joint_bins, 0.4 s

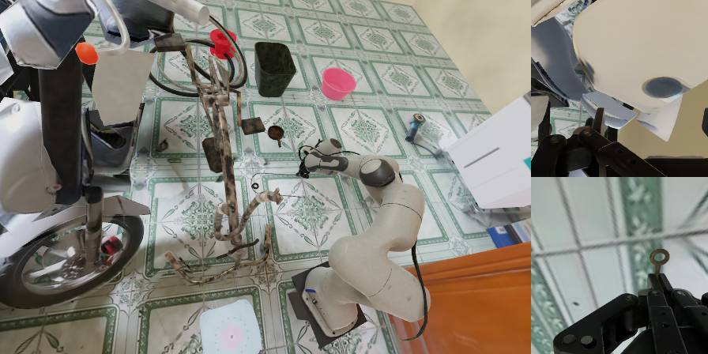R joints -56 87 30 -74 -35 149 -88, 579 -667 35, 10 23 -97, -92 39 0, 5. L joints 0 -34 38 -115 3 108 38, 357 734 829, 46 -1 -89, 3 100 0, 87. Camera 81 -3 1218, 39 -34 -86, -37 -91 19

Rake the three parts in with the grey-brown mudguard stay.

130 127 126 128 132 129 126 1 128 128 128 128 128 128 128 254
